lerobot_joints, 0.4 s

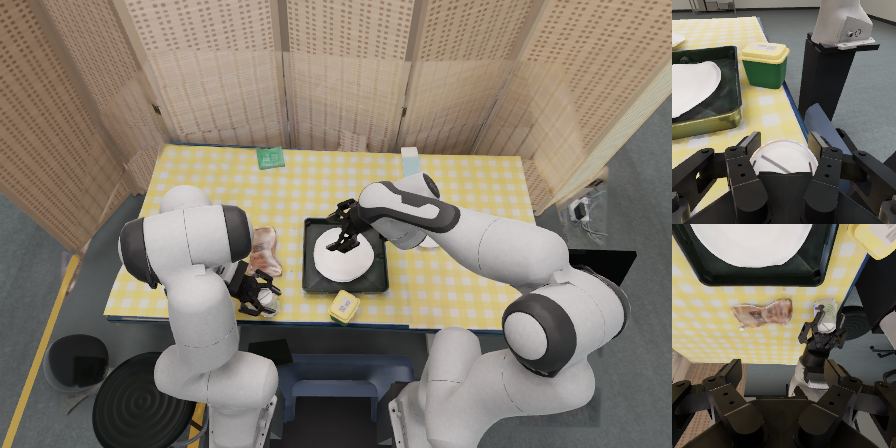R joints 81 -23 -58 -147 41 145 33, 404 32 258, -3 71 -71, -100 -4 0, 85. L joints -6 18 26 -153 -57 107 129, 270 193 58, -19 -85 -50, -98 22 0, 51. Camera -158 17 1255, 51 0 -86, 4 -100 3
{"right_j1.pos": 80.7, "right_j2.pos": -23.2, "right_j3.pos": -57.6, "right_j4.pos": -147.5, "right_j5.pos": 41.3, "right_j6.pos": 144.7, "right_j7.pos": 32.7, "right_grip.pos": 100, "left_j1.pos": -5.6, "left_j2.pos": 18.3, "left_j3.pos": 26.2, "left_j4.pos": -152.6, "left_j5.pos": -56.6, "left_j6.pos": 107.2, "left_j7.pos": 129.5, "left_grip.pos": 60}

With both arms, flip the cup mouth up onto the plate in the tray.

{"right_j1.pos": 80.7, "right_j2.pos": -23.2, "right_j3.pos": -57.6, "right_j4.pos": -147.5, "right_j5.pos": 41.3, "right_j6.pos": 144.7, "right_j7.pos": 32.7, "right_grip.pos": 100, "left_j1.pos": -5.6, "left_j2.pos": 9.2, "left_j3.pos": 27.8, "left_j4.pos": -155.3, "left_j5.pos": -51.4, "left_j6.pos": 106.5, "left_j7.pos": 123.1, "left_grip.pos": 60}
